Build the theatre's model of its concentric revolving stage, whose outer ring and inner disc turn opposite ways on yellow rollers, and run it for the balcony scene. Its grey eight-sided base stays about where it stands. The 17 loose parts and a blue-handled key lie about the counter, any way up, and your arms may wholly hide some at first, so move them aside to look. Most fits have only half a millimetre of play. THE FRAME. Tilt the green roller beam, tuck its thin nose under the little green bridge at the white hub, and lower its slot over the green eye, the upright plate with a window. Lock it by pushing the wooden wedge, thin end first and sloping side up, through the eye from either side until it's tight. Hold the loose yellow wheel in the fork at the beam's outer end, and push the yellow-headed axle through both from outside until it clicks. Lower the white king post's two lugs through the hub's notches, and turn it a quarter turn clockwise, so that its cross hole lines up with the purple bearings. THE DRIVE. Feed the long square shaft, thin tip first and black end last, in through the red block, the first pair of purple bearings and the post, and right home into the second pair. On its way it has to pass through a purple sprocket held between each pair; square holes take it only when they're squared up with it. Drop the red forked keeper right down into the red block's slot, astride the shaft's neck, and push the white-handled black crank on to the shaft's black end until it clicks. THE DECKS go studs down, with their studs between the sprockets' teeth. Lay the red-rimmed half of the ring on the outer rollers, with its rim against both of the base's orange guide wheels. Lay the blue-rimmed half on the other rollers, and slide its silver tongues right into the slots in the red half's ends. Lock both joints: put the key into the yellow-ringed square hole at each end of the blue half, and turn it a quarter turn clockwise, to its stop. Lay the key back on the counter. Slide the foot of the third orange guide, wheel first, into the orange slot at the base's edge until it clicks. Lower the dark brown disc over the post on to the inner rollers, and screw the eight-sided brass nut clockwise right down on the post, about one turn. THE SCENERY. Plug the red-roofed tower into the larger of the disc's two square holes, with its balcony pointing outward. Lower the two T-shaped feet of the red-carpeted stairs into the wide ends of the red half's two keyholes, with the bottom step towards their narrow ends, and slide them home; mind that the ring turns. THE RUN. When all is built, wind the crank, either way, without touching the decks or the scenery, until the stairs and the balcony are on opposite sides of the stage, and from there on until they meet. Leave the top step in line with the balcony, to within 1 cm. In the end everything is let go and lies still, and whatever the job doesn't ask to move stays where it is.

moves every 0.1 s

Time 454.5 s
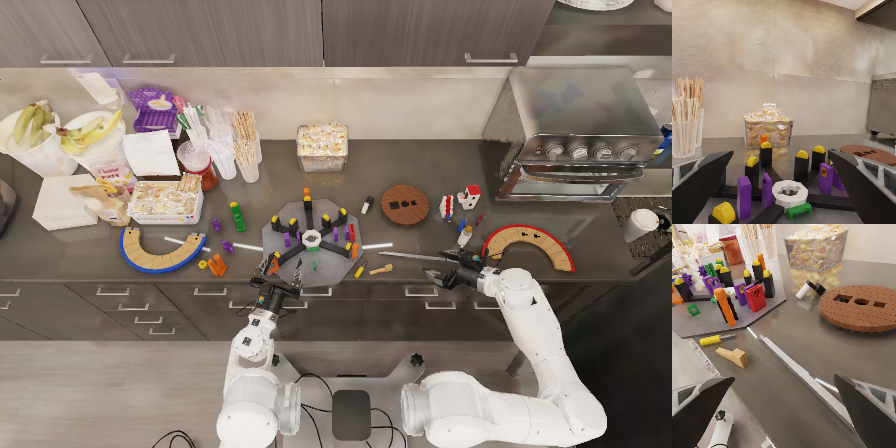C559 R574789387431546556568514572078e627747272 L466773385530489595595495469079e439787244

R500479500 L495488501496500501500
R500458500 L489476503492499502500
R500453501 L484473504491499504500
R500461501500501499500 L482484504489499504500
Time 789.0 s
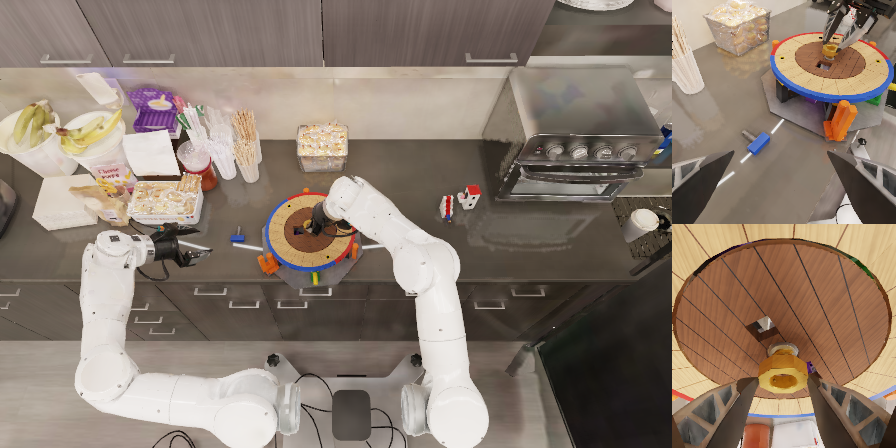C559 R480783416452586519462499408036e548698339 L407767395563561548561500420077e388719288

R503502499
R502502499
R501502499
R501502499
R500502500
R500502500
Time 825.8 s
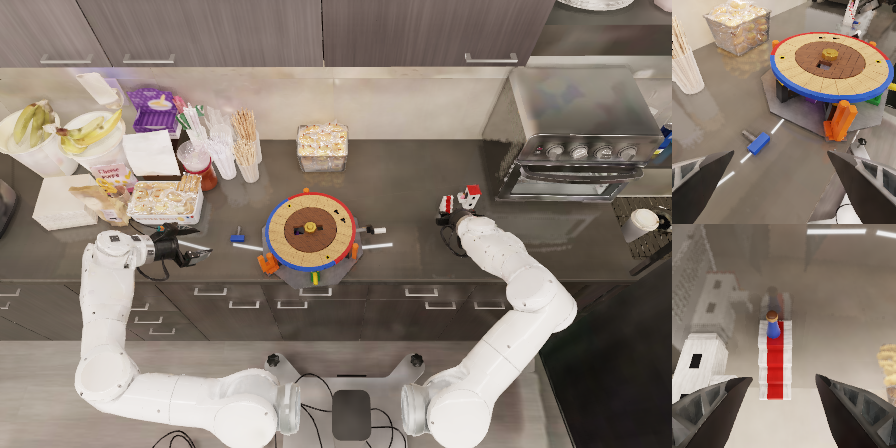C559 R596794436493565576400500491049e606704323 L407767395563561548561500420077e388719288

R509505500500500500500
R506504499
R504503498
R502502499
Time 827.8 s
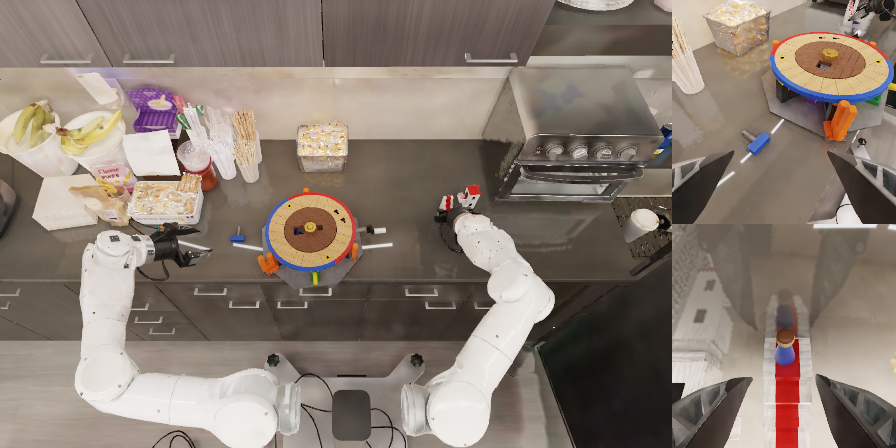C559 R598804445494564577400500492049e601713331 L407767395563561548561500420077e388719288

R497504506e490502508
R497503506e489501508
R499502503
R499500501
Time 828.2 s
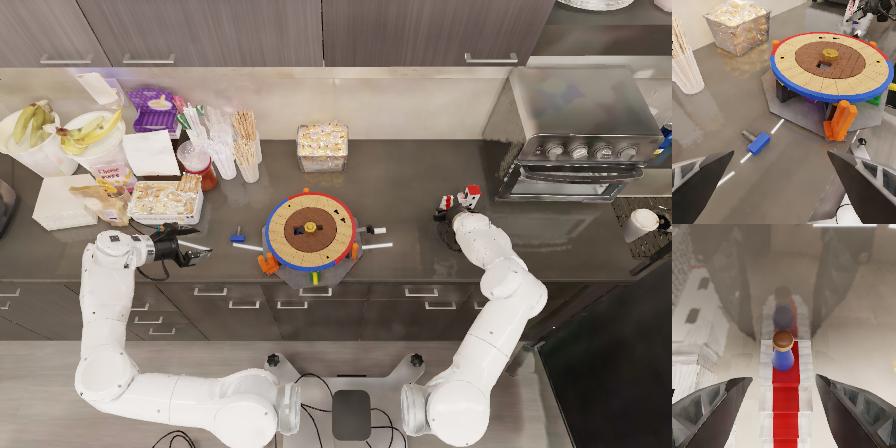C559 R598805446494564577400500492049e598714333 L407767395563561548561500420077e388719288

hold
hold
hold
R499500501500500500460 L515504500500500500460
R499500501500500500460 L529508500500500500460
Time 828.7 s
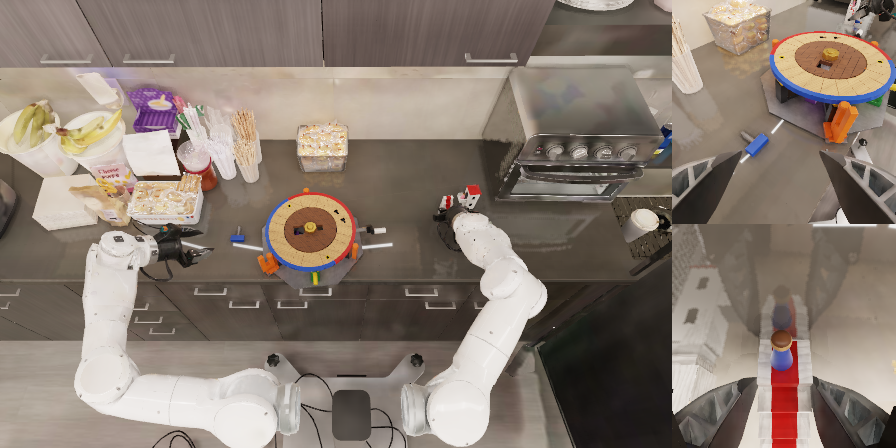C559 R597805447494564577400500492035e598714333 L408768395562561549561500421064e388720287

R500500500500500500465 L535507499501501500460
R500500500500500500469 L535506499501501500460
R500500500500500500469 L536507498500500500468
R500500500500500500469 L535507498500500500485
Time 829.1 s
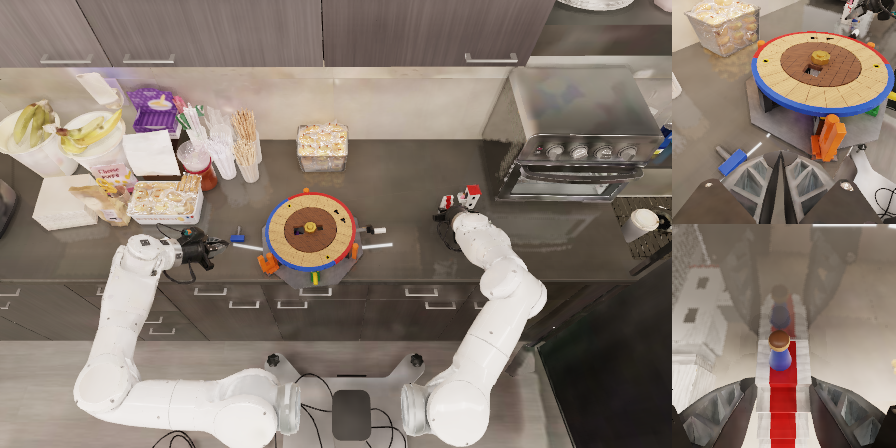C559 R597805447494564577400500492032e598713333 L424772395562562549562501421000e387723284

R500489500 L535507499
R500478500e498482497 L535509499
R501472501e498479496 L534510497
R499471500500501502490 L534510497
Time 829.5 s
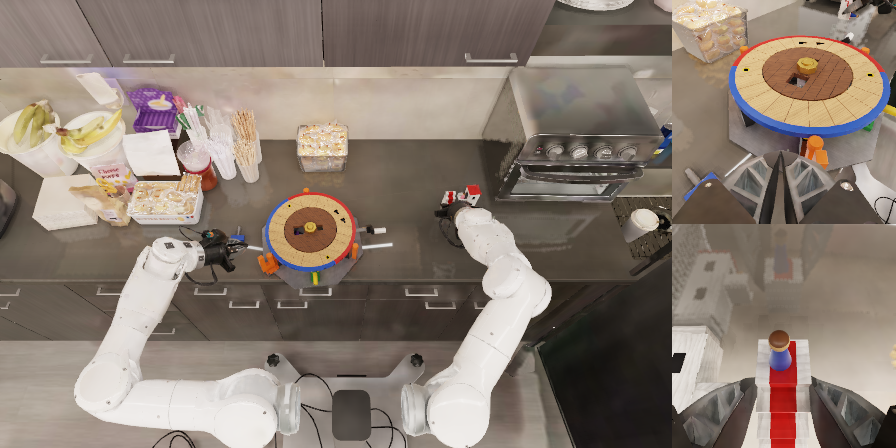C559 R597797446494564576400499492032e598708331 L438775395562561550562501421000e387723285

R498469499500503504490 L535510498
R499468500500503504490 L534510497
R497467499499504507490 L533510497
R497463500499506509490 L534511497
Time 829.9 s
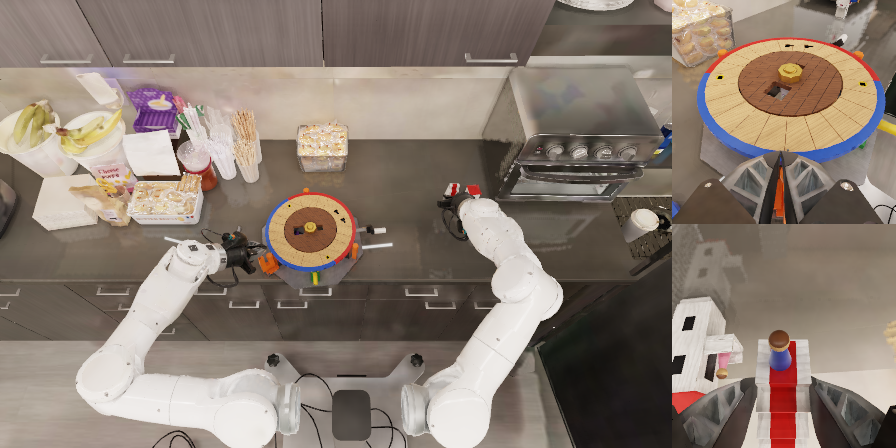C559 R597784446493565575400491498032e599701327 L451779395562561550562501421000e388721288

R497461500499506509490 L534511497e502500512
R497461500499506509490 L534511497e502502513
R497462499499506509490 L535509498
R496462499499506509490 L535509497
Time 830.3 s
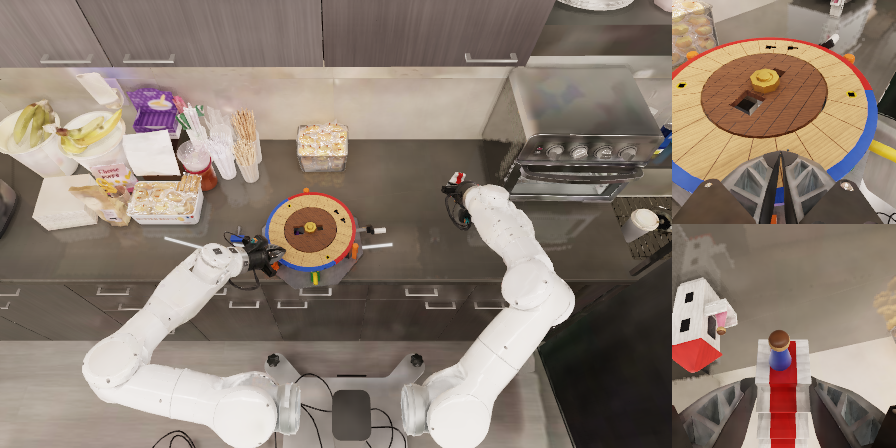C559 R596770445491566574403478508032e601695323 L465783394562561549562501421000e389720294

R495462499499507510490 L520505498
R494461499499508511490 L506501498
R494468499499506510490
R494472500499506510490
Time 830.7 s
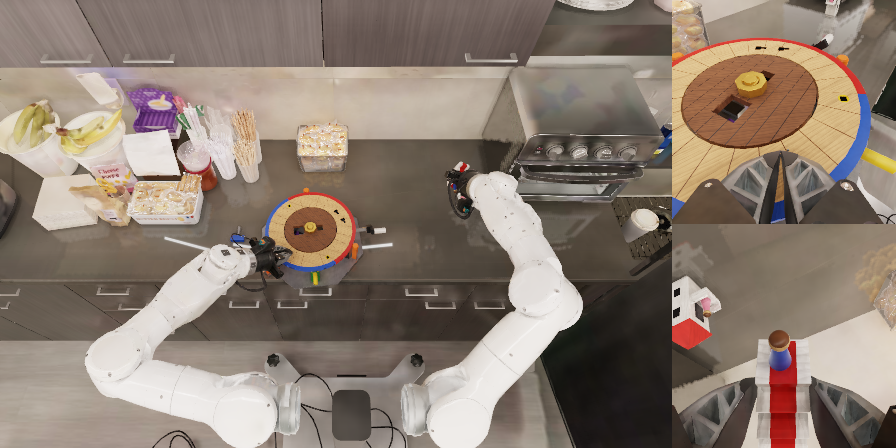C559 R593757444489567573409464519032e602691319 L469784394562561549561501421000e390719296

R495473499497508511490
R492470499497510513490
R490470499498510513490
R488474498497509513490
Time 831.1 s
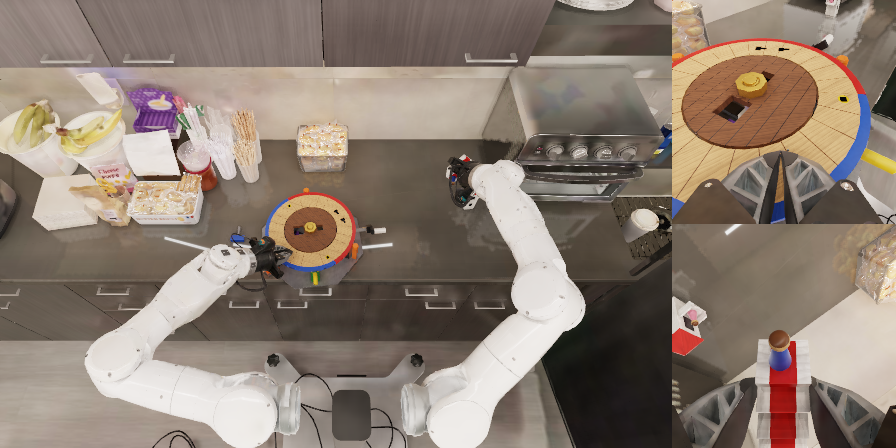C559 R590747443487569571421449534032e602689317 L469784394562561549561501421000e390719296

R487475498497510513490
R486478498497511513490
R484480498497510514490
R483483498496510514490
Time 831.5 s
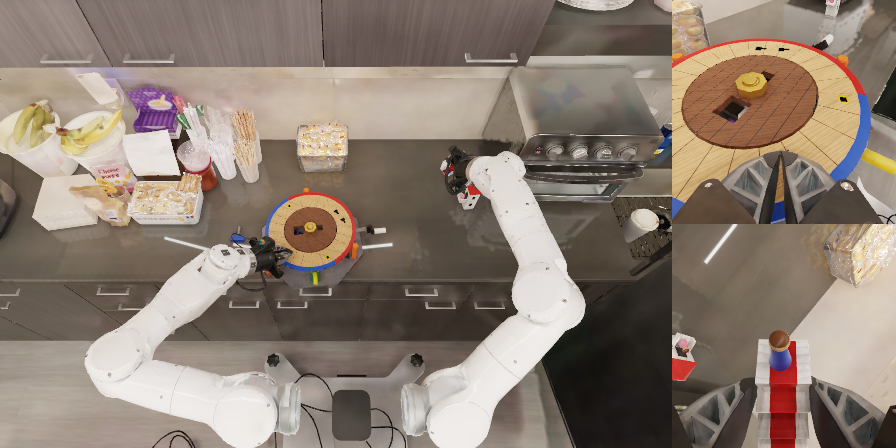C559 R585739441484570569439437549032e601687317 L469784394562561549561501421000e390719296

R482485498496510513490
R479488497496510513490
R478490497496511513490
R476493496496510513490
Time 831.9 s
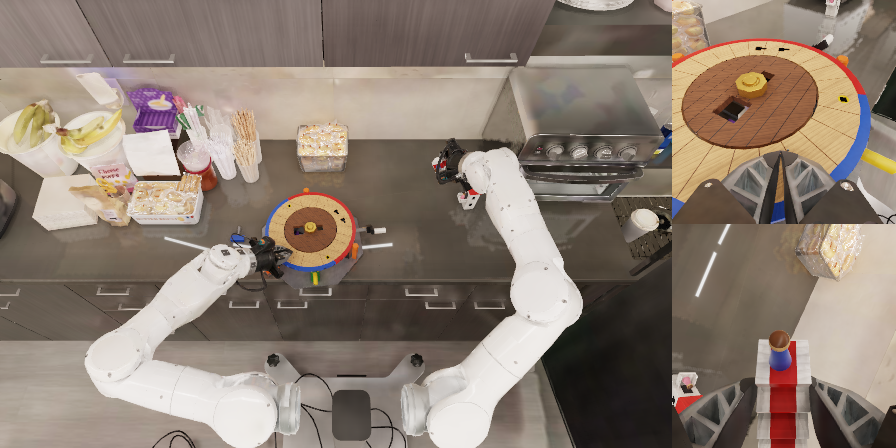C559 R577735440481571568462431562032e600686317 L469784394562561549561501421000e390719296

R475495496496510513490
R474497496495510512490
R472498496495510512490
R471500496495510513490
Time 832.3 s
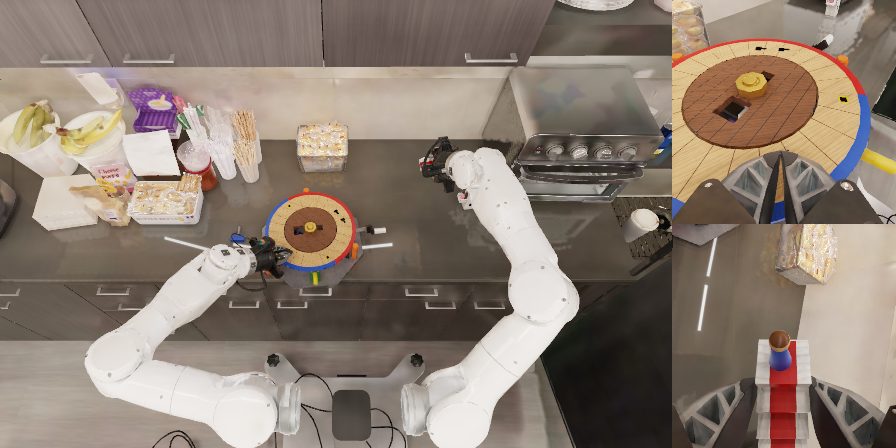C559 R567734438478572566487431571032e598685318 L469784394562561549561501421000e390719296

R471503495494510513490
R470505496494510512490e491497505
R469506496494510512490e491497505
R471508496494510511490
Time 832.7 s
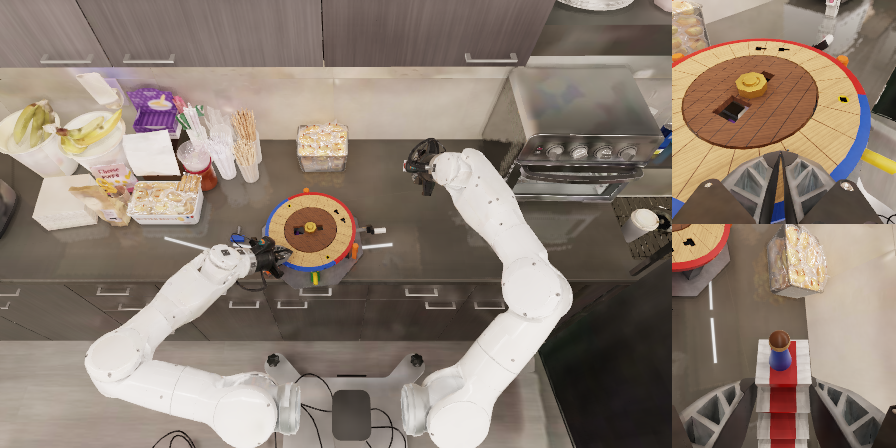C559 R555737437475573563512438577032e595685320 L469784394562561549561501421000e390719296

R470508496495510511490
R467511496494510511490
R465514496493510512490
R478509498496506508490
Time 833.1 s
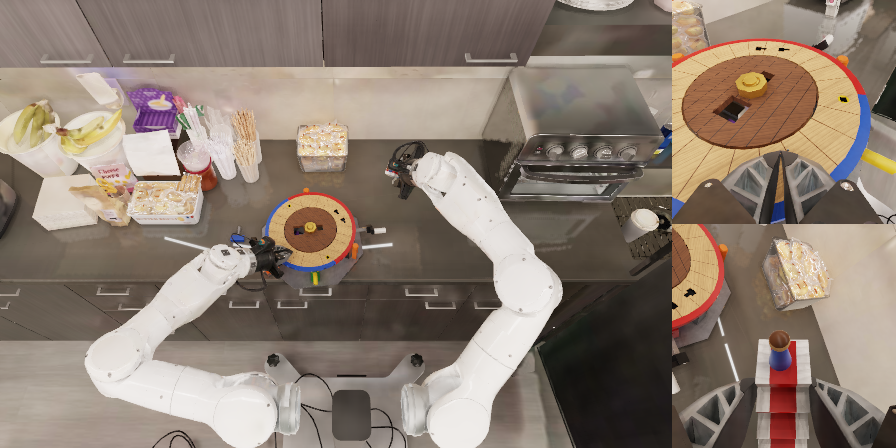C559 R543741435473575561533448579032e593687323 L469784394562561549561501421000e390719296

R479511497496506507490
R473514497495510510490
R477512496496505507490
R478512497496505506490
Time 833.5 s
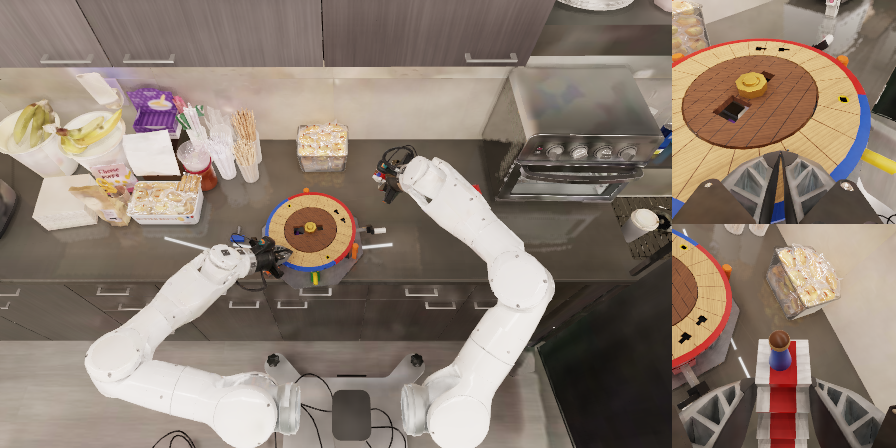C559 R535746435471575559547457577032e592689326 L469784394562561549561501421000e390719296

R474516498495510509490
R478513497496506507490
R479514497496505506490
R476518498495508508490
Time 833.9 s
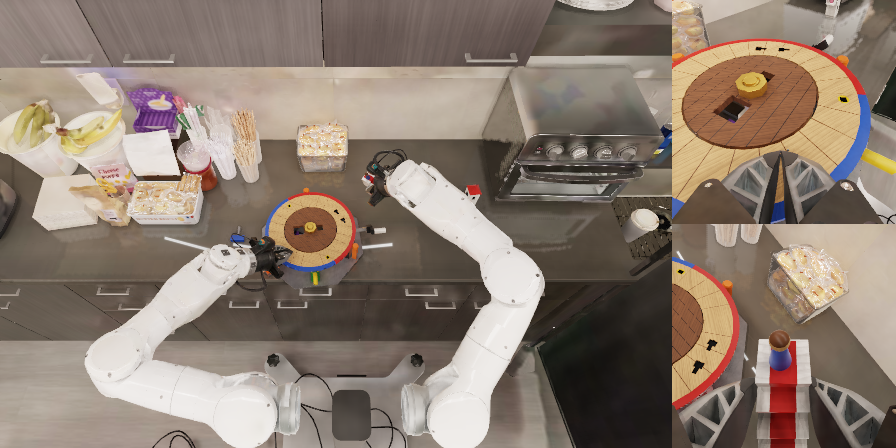C559 R526752434469575558561468573032e590693330 L469784394562561549561501421000e390719296

R478518497496505506490
R480519497496505506490
R478523498496507507490
R475528496495507507490
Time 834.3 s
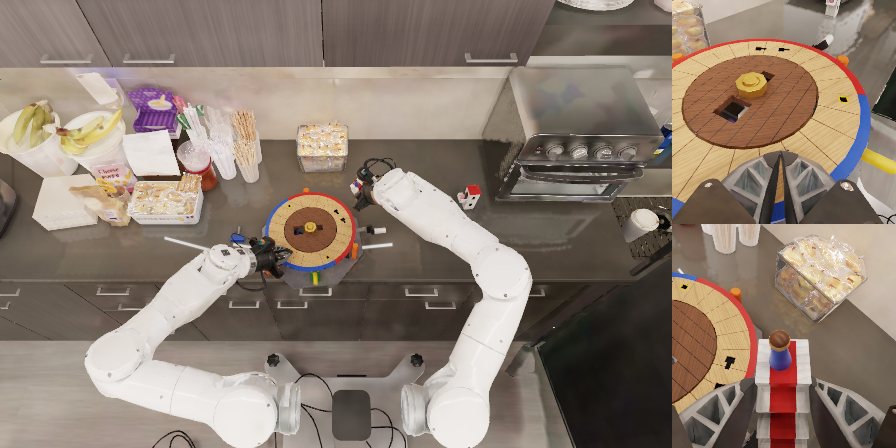C559 R518761433468576557570479568032e587699334 L469784394562561549561501421000e390719296

R475527496495506507490e487510510
R475527497495506506490e485509510
R481526499496506505490
R486517498498504504490
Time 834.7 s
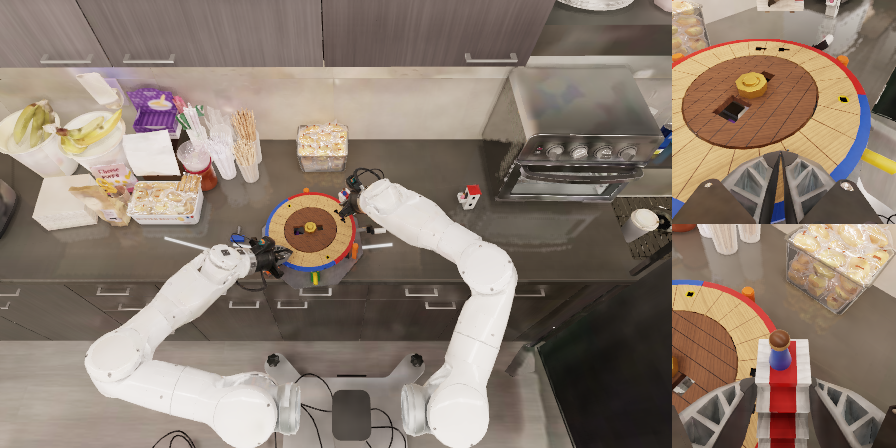C559 R509772432466576555578490562032e582703338 L469784394562561549561501421000e390719296

R489512499498503503490
R487512499498503503490
R489513499498503503490
R491510499498502503490e490498503
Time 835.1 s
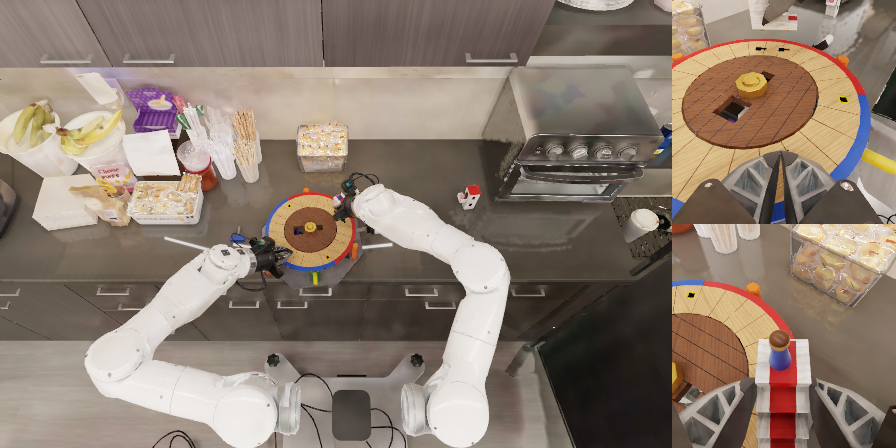C559 R505777432465576554581496559032e580706340 L469784394562561549561501421000e390719296

R493507500499502502490e490495502
R496505501500502500490
R496505501499502501490
R495506500
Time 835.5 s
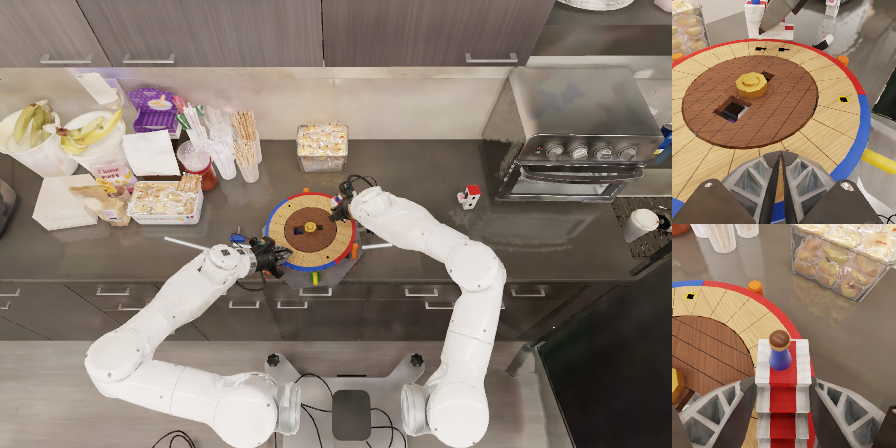C559 R503780432465577554582498557032e577706340 L469784394562561549561501421000e390719296

R495505500499501501490
R494504500499501502490
R496502501e493494500
Re494492499
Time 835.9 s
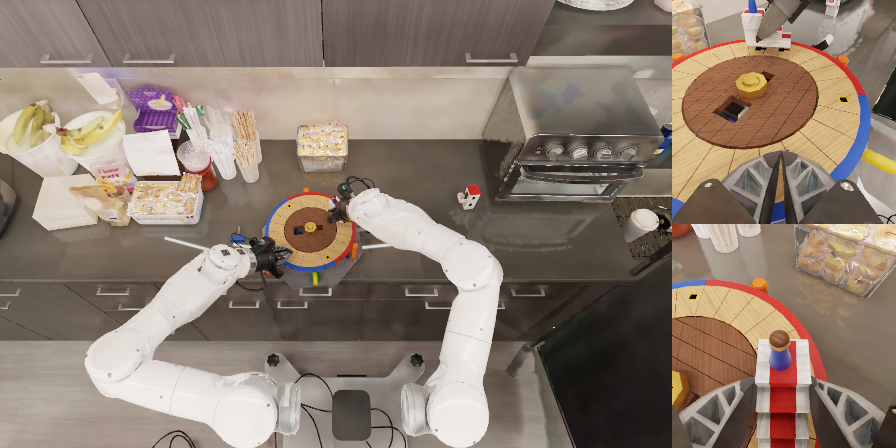C559 R501782431464577553583501556032e576706341 L469784394562561549561501421000e390719296

R501499501
hold
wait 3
L501503500
L501506500500501499500
